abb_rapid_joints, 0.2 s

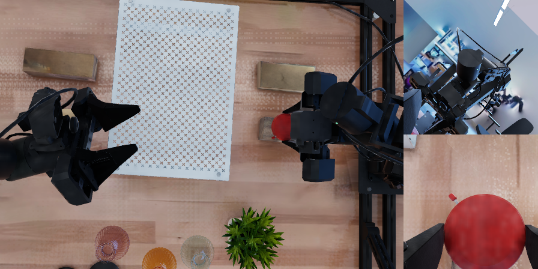R joints -20 56 35 -39 -7 -21, 67 -222 113, 6 52 -85, 100 1 7, 51. L joints -4 80 28 67 -17 -43, 39 54 287, 27 -94 23, -71 -3 70, 78. Camera -4 1 846, 7 -8 -99, 3 -100 8
T_ROB_R: MoveAbsJ [-19.5,55.7,35.4,-39.1,-6.9,-20.6], vmax, fine, tool0;
T_ROB_R: g_MoveTo 51.0;
T_ROB_L: MoveAbsJ [-3.7,79.6,27.7,66.9,-17.0,-42.9], vmax, fine, tool0;
T_ROB_L: g_MoveTo 78.4;

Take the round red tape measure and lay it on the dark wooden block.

T_ROB_R: MoveAbsJ [-20.8,60.7,36.5,-45.5,-5.8,-17.6], vmax, fine, tool0;
T_ROB_R: g_MoveTo 37.5;
T_ROB_L: g_MoveTo 79.8;
